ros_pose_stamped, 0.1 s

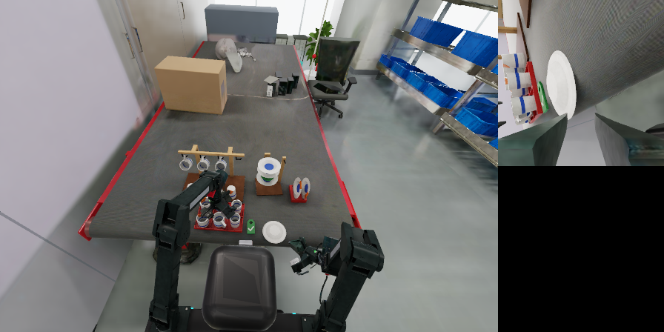R 313 -201 19, 53 66 -52, -30 -43 -85, 30. L 413 158 103, 2 -2 -100, 79 -61 2, 67. Camera -72 11 930, 69 1 -72, 6 -100 3
right_pose: {position: {x: 0.3130, y: -0.2013, z: 0.0195}, orientation: {x: -0.828, y: 0.275, z: -0.170, w: 0.458}}
right_gripper: {position: 0.0298}
left_pose: {position: {x: 0.4125, y: 0.1580, z: 0.1028}, orientation: {x: 0.898, y: 0.440, z: 0.004, w: 0.011}}
left_gripper: {position: 0.0675}

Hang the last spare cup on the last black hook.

right_pose: {position: {x: 0.3095, y: -0.2022, z: 0.0126}, orientation: {x: -0.797, y: 0.276, z: -0.178, w: 0.506}}
right_gripper: {position: 0.0300}
left_pose: {position: {x: 0.4059, y: 0.1568, z: 0.1000}, orientation: {x: 0.917, y: 0.398, z: -0.001, w: 0.000}}
left_gripper: {position: 0.0682}
